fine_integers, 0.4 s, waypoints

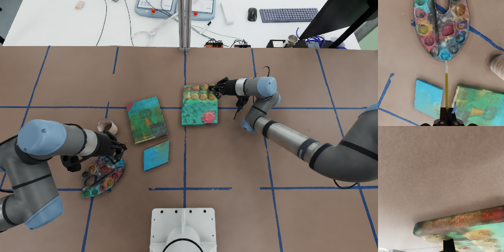R 692 -144 33, 39 64 -66, -86 51 0, 0. L 347 236 163, 14 -24 -96, 87 49 1, 5. Camera 194 -4 829, 34 -2 -94, -1 -100 2
69220,-14382,3250,-11604,20477,5188,0,34693,23619,16342,14608,24944,-1981,459

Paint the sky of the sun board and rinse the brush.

68918,-14269,2862,-11657,20559,5190,17,35138,23205,16390,14430,24990,-2041,5
